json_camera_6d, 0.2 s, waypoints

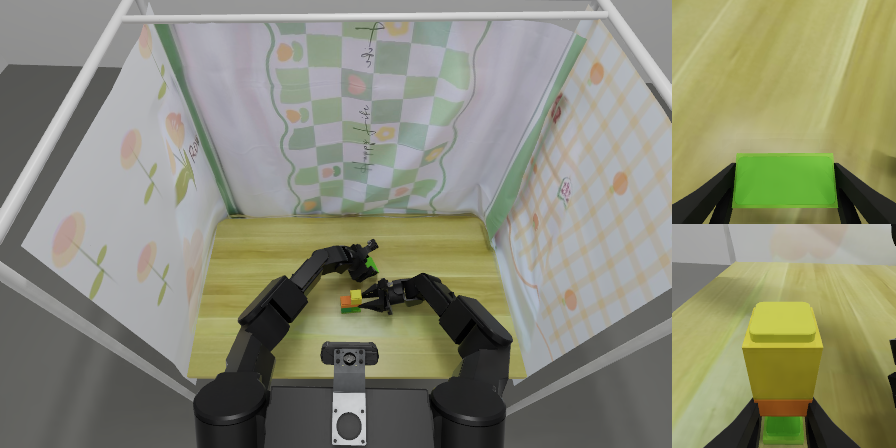R 79 245 1278, -96 21 17, -8 -82 56, 28. L 115 139 1352, 66 19 73, 38 75 -54, 63. Camera 1249, -2 -56 -83
{"right": {"position": [0.079, 0.245, 1.278], "rotation": [-0.262, -0.524, -0.810, -0.084, -0.824, 0.560], "gripper": 0.028}, "left": {"position": [0.115, 0.139, 1.352], "rotation": [0.650, -0.632, -0.422, 0.376, 0.750, -0.544], "gripper": 0.063}}

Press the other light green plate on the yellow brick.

{"right": {"position": [0.079, 0.245, 1.278], "rotation": [-0.274, -0.529, -0.803, -0.079, -0.820, 0.567], "gripper": 0.000}, "left": {"position": [0.084, 0.127, 1.300], "rotation": [0.663, -0.582, -0.471, 0.304, 0.784, -0.541], "gripper": 0.053}}
